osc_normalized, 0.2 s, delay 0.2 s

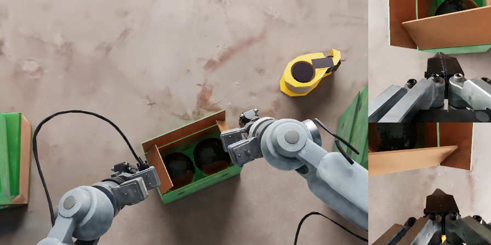R 449 -191 177, 46 4 -89, 88 6 47, 0. L 412 58 176, 34 -42 -84, -94 -6 -34, 0. Camera 114 63 1441, 29 -10 -95, -32 -95 0

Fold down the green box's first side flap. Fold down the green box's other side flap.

[-0.019, 0.153, -0.079, -0.001, -0.003, 0.006, 0.99, -0.014, -0.157, -0.083, -0.004, 0.003, 0.000, 1.00]
